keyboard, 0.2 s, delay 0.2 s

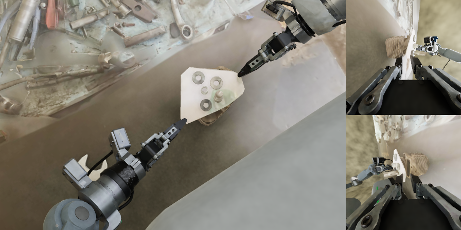R 143 1071 252, -71 50 -49, 39 87 30, 20. L 16 1077 147, 67 34 66, 25 -94 23, 20. Camera 1178, 0 99 15, 100 0 0

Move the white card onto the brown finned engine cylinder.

R> d15 r23 w10 z30 L> a12 r24 s12 z30
